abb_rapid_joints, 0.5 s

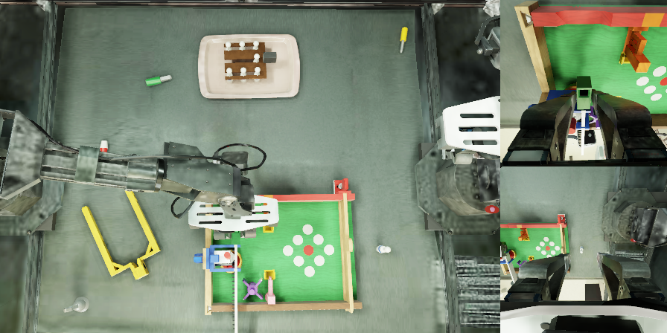R joints -2 -32 9 1 112 89, 0 -297 337, -1 0 -100, 0 -100 0, 35. L joints -5 24 -1 -17 65 -90, -100 11 81, -27 -3 -96, 2 -100 2, 16. Camera -116 -4 858, 18 -2 -98, 0 -100 2
T_ROB_R: MoveAbsJ [-1.5,-31.6,8.8,0.8,112.4,89.0], vmax, fine, tool0;
T_ROB_R: g_MoveTo 35.1;
T_ROB_L: MoveAbsJ [-5.0,23.6,-1.3,-17.3,64.7,-89.5], vmax, fine, tool0;
T_ROB_L: g_MoveTo 15.5;

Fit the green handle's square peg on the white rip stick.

T_ROB_R: g_MoveTo 35.9;
T_ROB_L: MoveAbsJ [-4.5,23.5,-1.0,-17.6,64.5,-88.8], vmax, fine, tool0;
T_ROB_L: g_MoveTo 36.2;
